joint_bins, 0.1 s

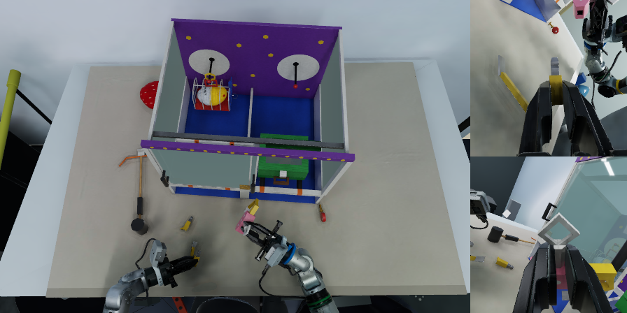R joints -8 -29 18 -18 13 -23 35, 249 -30 158, 49 83 25, 69 -55 47, 13. L joints 26 51 24 -27 -74 47 -45, 177 117 72, 34 -92 -22, -52 -38 76, 11. Camera 75 -10 1044, 39 1 -92, -2 -100 -1

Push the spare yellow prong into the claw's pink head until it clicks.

128 128 128 128 128 128 128 0 117 124 117 132 129 128 127 0
